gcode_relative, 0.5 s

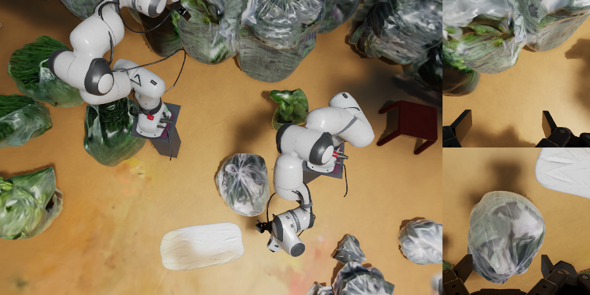R -439 -246 416, 37 30 -88, -53 85 7, 88. L 386 376 879, 38 -12 -92, -51 -85 -10, 88. Camera -595 -11 1901, 32 5 -95, 20 -98 2

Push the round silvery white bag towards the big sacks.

T1 G91 G1 X-1.0 Y0.4 Z0.0 A0.0 B0.0 C-0.1 S88.4
T2 G91 G1 X-38.8 Y-184.4 Z-55.5 A8.6 B3.4 C-33.3 S88.2
